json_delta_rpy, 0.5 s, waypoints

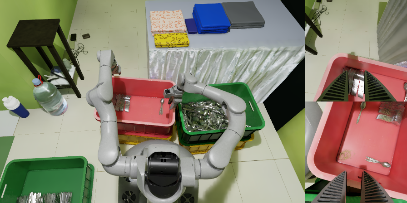R 531 -74 289, 2 19 -98, 98 21 6, 37. L 749 346 382, 44 7 -89, 16 -99 1, 39. Camera -197 41 1481, 54 1 -84, 3 -100 1

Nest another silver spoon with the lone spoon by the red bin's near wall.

{"right": {"position": {"x": -14.8, "y": -141.3, "z": -18.9}, "rotation": {"roll": -12.8, "pitch": -1.9, "yaw": 3.4}, "grip": 0.32}}
